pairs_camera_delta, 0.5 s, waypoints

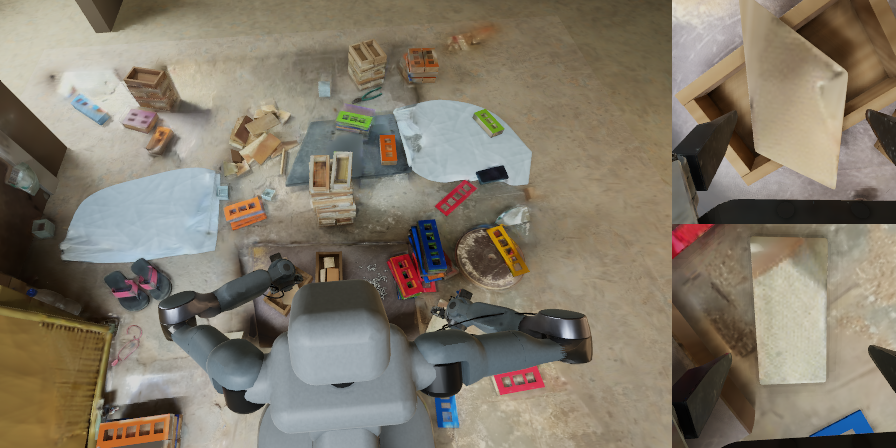R 451 393 1475, 10 34 93, 88 41 -25, 101. L -205 267 1525, -6 34 94, 91 -37 18, 93. Camera 1587, -2 -49 -87

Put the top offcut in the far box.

R: position x=+0 y=+0 z=+0 grip=+1 | L: position x=+0 y=+18 z=+31 rotation rx=-0.4 ry=+0.0 rz=+0.0 grip=+8
